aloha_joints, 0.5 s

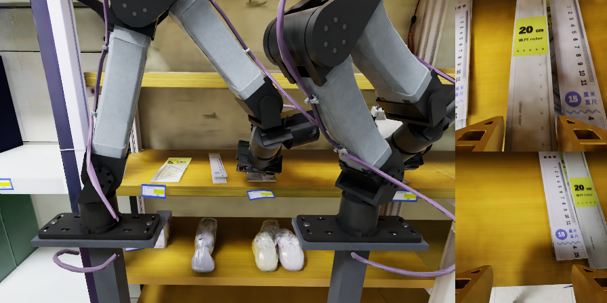R joints -63 49 16 -26 -41 -50, 182 -349 60, 76 -5 -64, -4 -100 3, 55. L joints -74 107 57 -29 -48 -64, 208 -62 36, 75 8 -66, -3 -99 -15, 35. Camera -414 -8 282, 95 2 -31, 2 -100 0
[-1.297, 1.871, 1.003, -0.515, -0.840, -1.119, 0.37, -1.104, 0.861, 0.287, -0.455, -0.717, -0.869, 0.59]

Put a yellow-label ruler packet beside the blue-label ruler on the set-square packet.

[-1.297, 1.892, 0.991, -0.470, -0.894, -1.117, 0.32, -1.107, 0.864, 0.284, -0.471, -0.775, -0.884, 0.60]
